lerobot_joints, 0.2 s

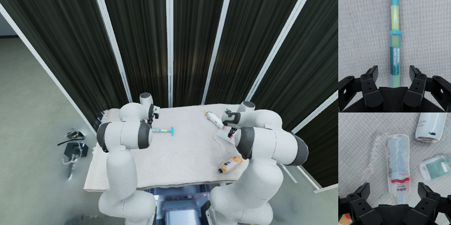R joints -15 12 -3 -130 2 142 -112, 509 -413 120, 0 1 -100, 75 -66 -1, 85. L joints -5 24 3 -115 -2 139 47, 605 227 107, 0 0 -100, -100 5 0, 58. Camera -109 43 1116, 64 3 -77, 2 -100 -2
{"right_j1.pos": -14.7, "right_j2.pos": 12.4, "right_j3.pos": -3.1, "right_j4.pos": -130.1, "right_j5.pos": 1.5, "right_j6.pos": 142.4, "right_j7.pos": -112.4, "right_grip.pos": 100, "left_j1.pos": -4.9, "left_j2.pos": 23.6, "left_j3.pos": 2.9, "left_j4.pos": -115.1, "left_j5.pos": -1.9, "left_j6.pos": 138.6, "left_j7.pos": 47.2, "left_grip.pos": 68}

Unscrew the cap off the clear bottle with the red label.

{"right_j1.pos": -15.3, "right_j2.pos": 12.7, "right_j3.pos": -3.6, "right_j4.pos": -129.8, "right_j5.pos": 1.0, "right_j6.pos": 142.2, "right_j7.pos": -114.1, "right_grip.pos": 100, "left_j1.pos": -5.0, "left_j2.pos": 23.6, "left_j3.pos": 3.0, "left_j4.pos": -115.1, "left_j5.pos": -1.8, "left_j6.pos": 138.6, "left_j7.pos": 47.1, "left_grip.pos": 68}
